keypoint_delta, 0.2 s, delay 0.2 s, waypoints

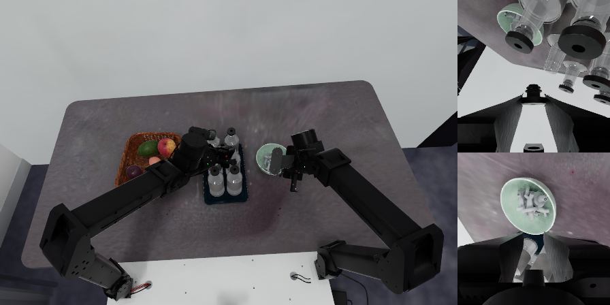R 180 764 416, -18 86 48, -16 45 -88, 24. L -9 712 434, 63 50 59, -78 41 48, 28. Camera 920, -1 86 51, 100 1 0

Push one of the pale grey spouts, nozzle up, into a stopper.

R517499538532525470546517455 L517495516502502491459535514
